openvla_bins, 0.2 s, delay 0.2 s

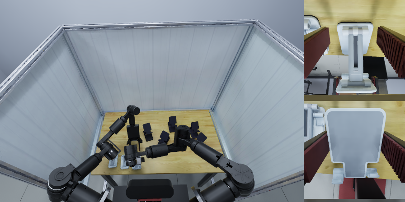R -122 454 1131, -3 33 94, 99 -8 6, 64. L -135 407 1217, 8 97 23, 99 -10 6, 61. Camera 1244, -1 -65 -76

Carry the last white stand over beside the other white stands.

128 128 128 128 128 128 158 128 129 128 128 128 128 186
